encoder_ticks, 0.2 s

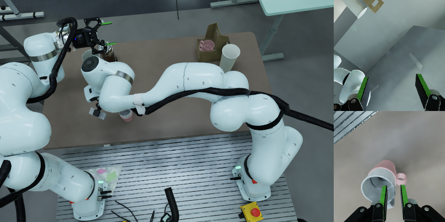R joints 41 36 29 -76 -16 101 -78, 316 208 108, -5 -8 -100, 47 88 -10, 26. L joints -34 -4 36 -124 -90 95 -14, 538 177 356, 9 -100 1, 74 7 67, 76. Camera -171 10 1131, 40 -2 -92, -10 -99 -2
2516,2456,2382,1185,1862,3201,1159,26,1660,2002,2452,635,1025,3125,1884,76

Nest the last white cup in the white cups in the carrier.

2514,2456,2381,1171,1861,3216,1162,26,1660,2002,2452,635,1025,3125,1884,76
